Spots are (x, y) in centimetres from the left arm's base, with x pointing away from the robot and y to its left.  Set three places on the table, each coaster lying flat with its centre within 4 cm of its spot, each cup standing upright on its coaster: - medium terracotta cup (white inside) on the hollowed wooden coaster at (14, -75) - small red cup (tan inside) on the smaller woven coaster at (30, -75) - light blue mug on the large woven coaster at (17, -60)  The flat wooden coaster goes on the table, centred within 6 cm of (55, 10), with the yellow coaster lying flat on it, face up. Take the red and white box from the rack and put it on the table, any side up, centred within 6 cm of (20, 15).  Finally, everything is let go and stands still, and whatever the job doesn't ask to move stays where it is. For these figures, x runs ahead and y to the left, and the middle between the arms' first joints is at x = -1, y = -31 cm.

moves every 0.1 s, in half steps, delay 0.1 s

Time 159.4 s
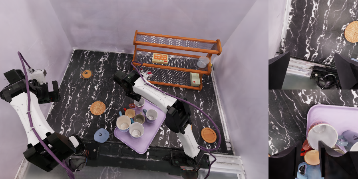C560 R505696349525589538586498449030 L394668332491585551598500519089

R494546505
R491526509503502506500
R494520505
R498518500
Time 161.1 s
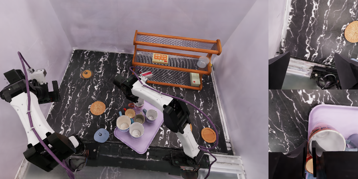C560 R503701350524589539586499449006 L394668332491585551598500519089

R514436517
R522464500496498496495
R520478494495496494495
R512476501
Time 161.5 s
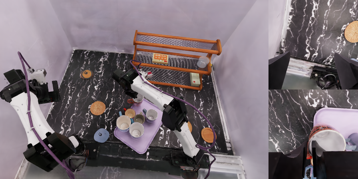C560 R503696353523589539585500448006 L394668332491585551598500519089

R508476503
R506476505
R505482506
R504488504
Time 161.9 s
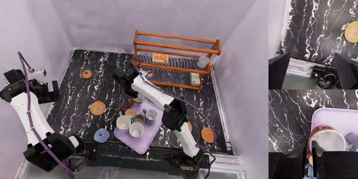C560 R503694353524589538586499449006 L394668332491585551598500519089

R502494502
R500494500
R498494500
R498494500
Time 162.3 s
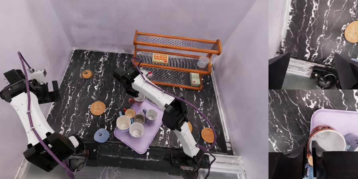C560 R504693353524589538586498449006 L394668332491585551598500519089

R498494500
R498494500
R498494500
R498494500
R498496500
R498494500
R498496500
R516482501
R532466499
R562464499
R586468499
R590480498500502498495
R586492501
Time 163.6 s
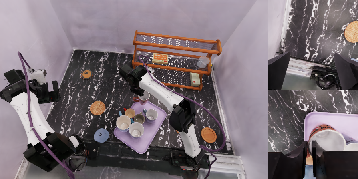C560 R513687352524589538585500448006 L394668332491585551598500519089

R581500503
R582508501
R562508503
R562504503500498500495
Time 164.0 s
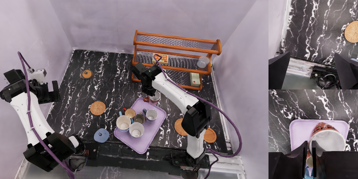C560 R530685351525589537584499446006 L394668332491585551598500519089

R562506499
R580510491
R566510492
R566506492
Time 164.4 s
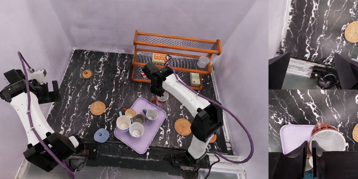C560 R539685350525590537583499445006 L394668332491585551598500519089

R563508491502496500495
R575514483
R561512489
R563510489500498500495
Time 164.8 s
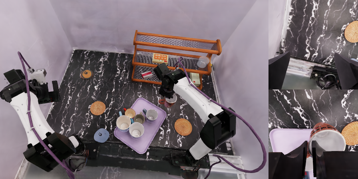C560 R550684347525589537583500444006 L394668332491585551598500519089

R561514485
R572520476
R559516481
R559512481500496498495
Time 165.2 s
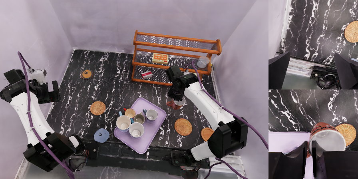C560 R562684343526589537582500443006 L394668332491585551598500519089

R556516477
R568522468498496498495
R558520475
R556518475
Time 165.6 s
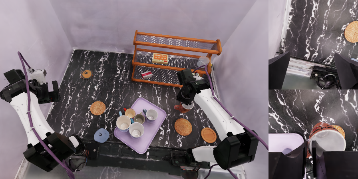C560 R572683337526589537581500442006 L394668332491585551598500519089

R554520473498494500495
R563524462496496500495
R552520471
R548520470498494500495
